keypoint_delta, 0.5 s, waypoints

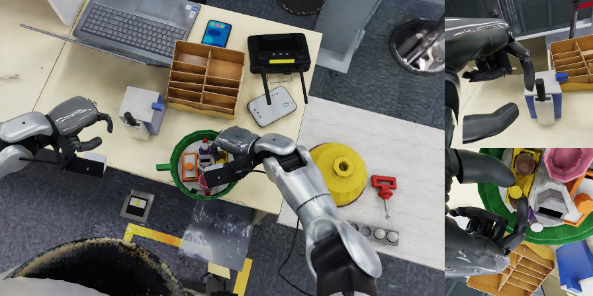R -1 903 232, -22 94 -27, -76 1 65, 19, tips 64 131 75, 21 151 111, 8 114 53, -11 115 52, -33 111 53. L -279 793 270, 35 94 -4, -73 25 -63, 24, tips 45 -113 92, 15 -138 114, -6 -101 57, -21 -103 55, -45 -99 55. Camera 1002, 0 96 29, 100 0 0

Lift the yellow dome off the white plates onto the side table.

R501467500505501495496501503 L500500500497501497503499503t500500500i500501500
